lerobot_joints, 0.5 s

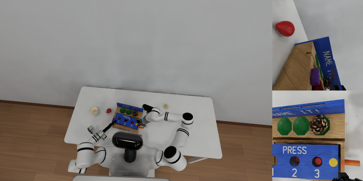R joints 60 81 32 97 77 -56 -95, 302 -52 131, 7 30 -95, -20 -93 -31, 0. L joints 12 -113 99 50 40 66 -118, 324 156 123, 74 -66 -12, -5 -23 97, 5. Camera -112 -28 1396, 51 1 -86, 4 -100 1
{"right_j1.pos": 60.4, "right_j2.pos": 80.7, "right_j3.pos": 32.1, "right_j4.pos": 96.7, "right_j5.pos": 76.6, "right_j6.pos": -56.3, "right_j7.pos": -95.2, "right_grip.pos": 0, "left_j1.pos": 11.8, "left_j2.pos": -112.8, "left_j3.pos": 99.3, "left_j4.pos": 50.5, "left_j5.pos": 40.5, "left_j6.pos": 66.1, "left_j7.pos": -118.3, "left_grip.pos": 8}

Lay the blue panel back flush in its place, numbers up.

{"right_j1.pos": 60.9, "right_j2.pos": 83.5, "right_j3.pos": 31.5, "right_j4.pos": 92.7, "right_j5.pos": 76.4, "right_j6.pos": -55.6, "right_j7.pos": -96.9, "right_grip.pos": 0, "left_j1.pos": 10.5, "left_j2.pos": -111.8, "left_j3.pos": 102.2, "left_j4.pos": 48.1, "left_j5.pos": 36.3, "left_j6.pos": 66.1, "left_j7.pos": -115.8, "left_grip.pos": 0}
